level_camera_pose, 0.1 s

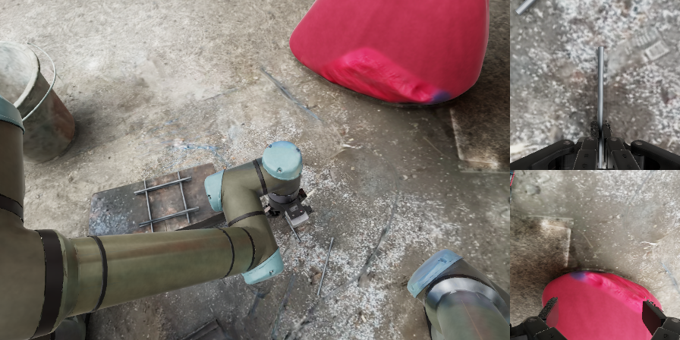R 534 340 298, -1 88 48, -100 0 -4, 88. L 81 782 229, 10 99 -5, -89 7 -44, 6. Camera 771, 0 91 42, 100 0 0
R633585324499588548400500496088 L520695307510599495411507456006

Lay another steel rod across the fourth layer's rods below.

L519689307510599495411506456000
